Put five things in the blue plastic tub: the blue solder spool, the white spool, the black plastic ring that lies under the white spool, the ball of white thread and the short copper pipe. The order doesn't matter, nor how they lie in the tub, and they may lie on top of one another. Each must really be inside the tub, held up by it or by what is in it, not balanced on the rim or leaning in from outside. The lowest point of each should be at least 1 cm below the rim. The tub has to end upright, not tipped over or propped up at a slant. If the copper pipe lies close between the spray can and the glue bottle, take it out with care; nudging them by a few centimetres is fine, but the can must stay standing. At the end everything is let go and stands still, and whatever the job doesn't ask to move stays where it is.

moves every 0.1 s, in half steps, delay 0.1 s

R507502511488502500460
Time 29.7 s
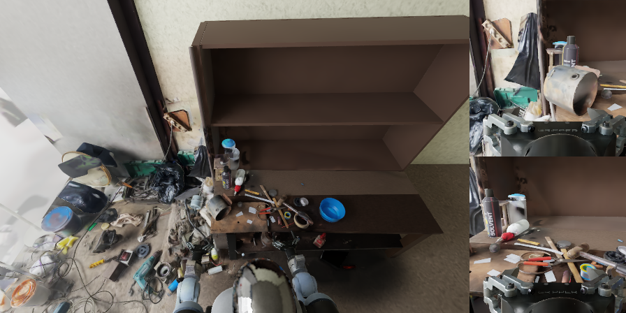C549 R565796371484530594599504516103e589773211 L458794367509525596600499490104e449772203

R515506522475502497460
R521492536473502495461e556534575
R523494539471504496480e579532595
R515494534477502495492
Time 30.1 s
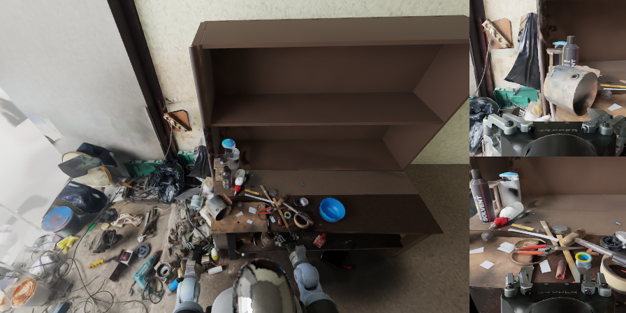C549 R570799375487551585599505512057e601774223 L458794367509525596600499490104e449772203

R508492527483500496500
R513502523479498493500e682420628
R516502528475500493500
R523502535473500491500
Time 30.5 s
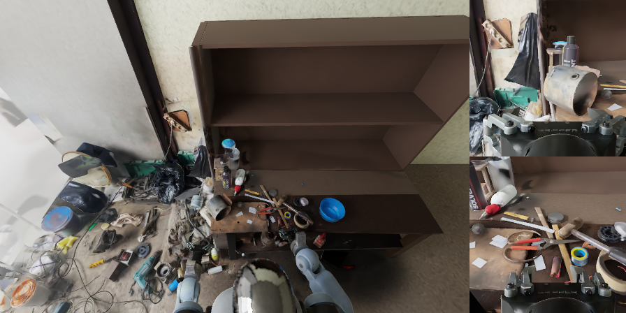C549 R572800380488567573599506510055e633761252 L458794367509525596600499490104e449772203

R523502539469502492500e589402656
R532500546467504492500e569390657
R535498550467504492500
R534498548469504492500
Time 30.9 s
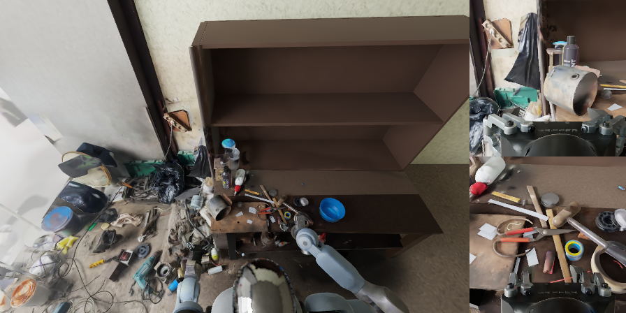C549 R576802387492584553600505507055e645742280 L458794367509525596600499490104e449772203

R530500545471502492500e515390613
R534498542475502491500
R533496540477504493500
R529498535477504495500
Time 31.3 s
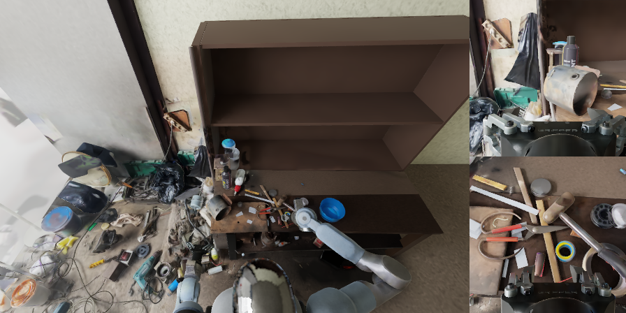C549 R579803392495593536600503506055e646723298 L458794367509525596600499490104e449772203

R527496535479504493500
R526496531481504492500
R524496529483502494500
R523496523489502495500
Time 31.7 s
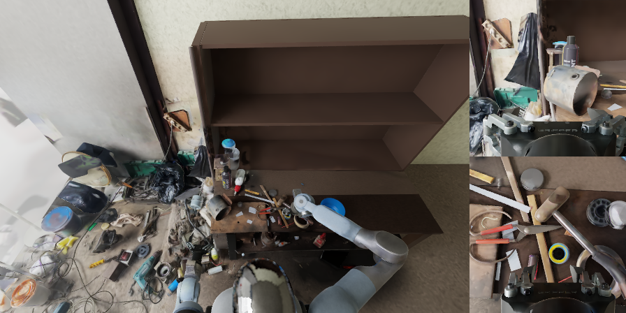C549 R581804396497598521600502504055e641704312 L458794367509525596600499490104e449772203

R523494519493502495500
R511500509
R507498507
hold
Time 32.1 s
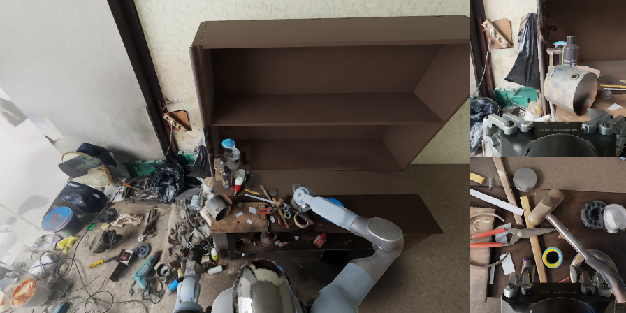C549 R584803399499598519600500503055e636693318 L458794367509525596600499490104e449772203

hold
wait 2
R501526504
R501554508
R501568506
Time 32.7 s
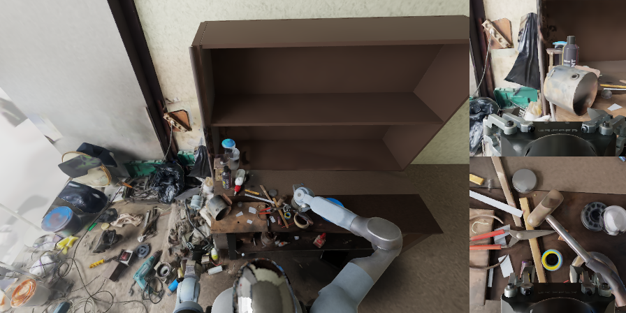C549 R584808400499598519600500503055e635694319 L458794367509525596600499490104e449772203

R501564510e475508527
R501552510e475496527
R507540509
R505520507502500500460
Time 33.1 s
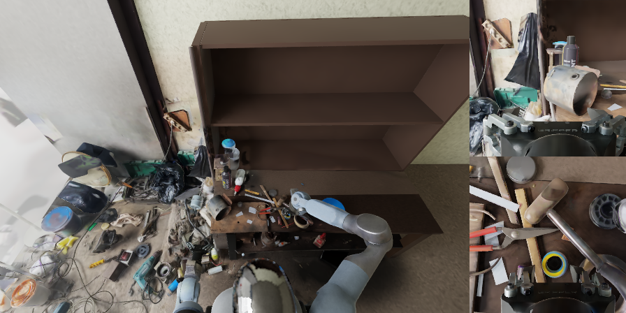C549 R584818402499598519600500503055e632697323 L458794367509525596600499490104e449772203

R502510500500500500460
R502504498500500500460
R502502498500500500460
R502504498500500500460
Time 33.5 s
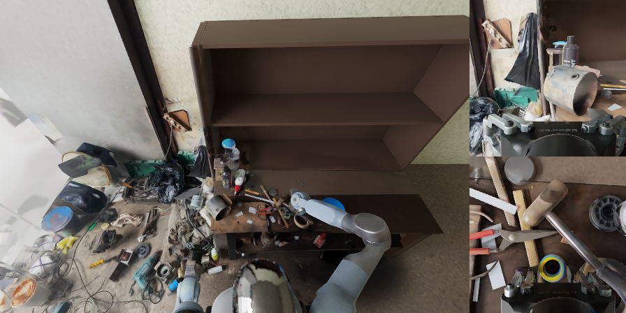C549 R584819402499598519600501503042e631697324 L458794367509525596600499490104e449772203

R502504498500502500460
hold
hold
hold
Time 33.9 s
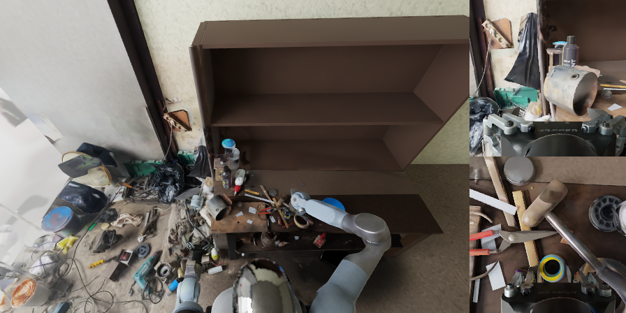C549 R584819402499598519600501503042e632696323 L458794367509525596600499490104e449772203

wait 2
R502468498
R504436498
R519414508502498500490
R532414510502496500490e503426477
R559438506500496500490e476388489
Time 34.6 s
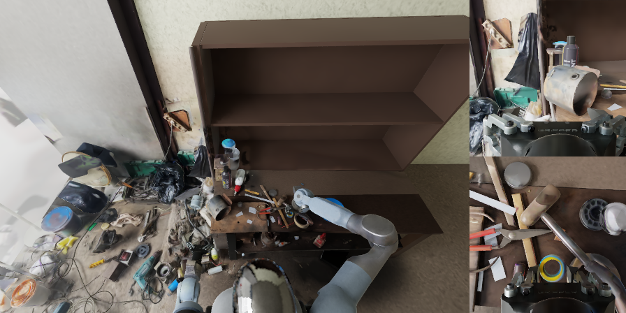C549 R588807401499598517600501503042e632688320 L458794367509525596600499490104e449772203

R581454506498494498490
R616460505498494496490
R628460504498492496490
R638460504497492494490e456432500
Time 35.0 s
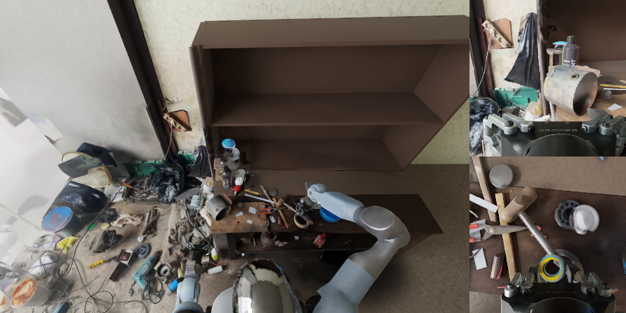C549 R607801399497599514599502510042e627671319 L458794367509525596600499490104e449772203

R642464504497494494490e468458502
R644474506498494496490
R644484506498492496490
R632492505498494498490
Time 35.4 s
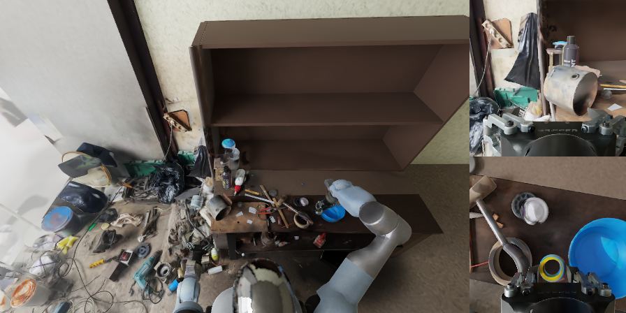C549 R634797398498599510598501517042e623666319 L458794367509525596600499490104e449772203

R622498504498496498490e504532516
R590496507e496524519
R567494505499496496490
R527492509
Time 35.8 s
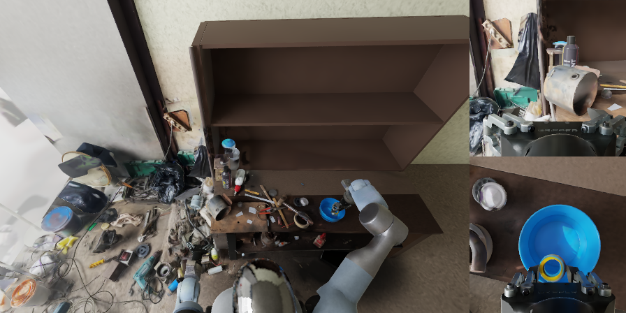C549 R653797397497600507598501520042e625672321 L458794367509525596600499490104e449772203

R509494511
R497494508
R495494509
R495494509
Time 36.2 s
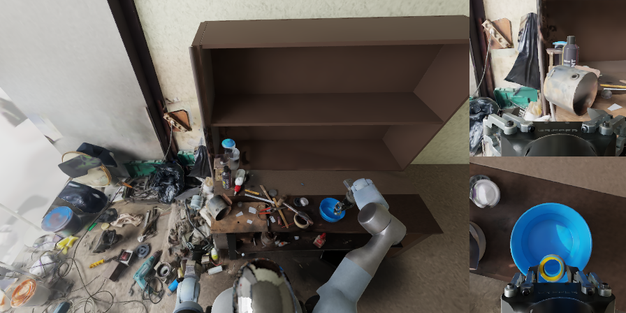C549 R655797398498600507598500520042e625673322 L458794367509525596600499490104e449772203

R495494509
R497494506
R499496504
R498496502
R498498502
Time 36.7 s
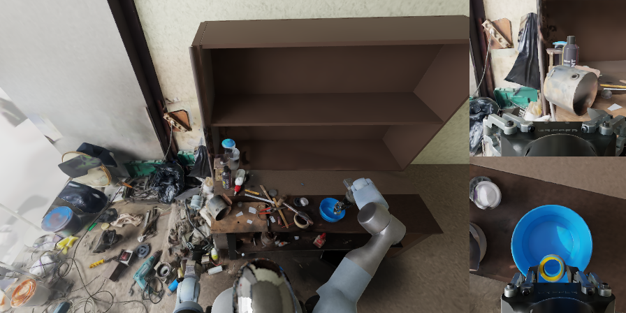C549 R654797398498600508598500520042e625673322 L458794367509525596600499490104e449772203

hold
hold
hold
R500530500
R498560500
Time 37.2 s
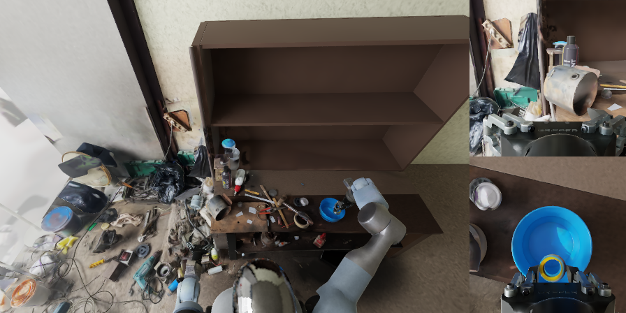C549 R654798399498600509598500521042e625674323 L458794367509525596600499490104e449772203

R499580494
R503580494
R505564495
R505550495
